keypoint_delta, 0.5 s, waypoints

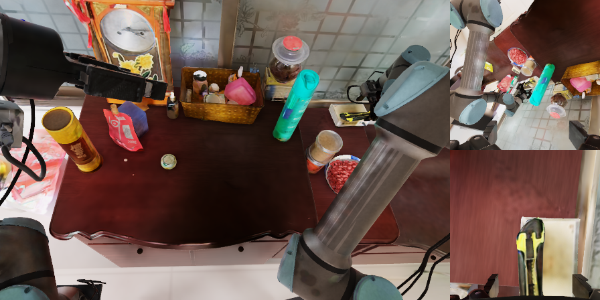R 611 855 713, -2 99 12, -16 -12 98, 88. L -86 301 279, 71 59 39, -67 40 62, 87. Camera 959, 7 86 51, 100 -8 0

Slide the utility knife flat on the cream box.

R501502500499499504500501495 L500500500496502503502498497
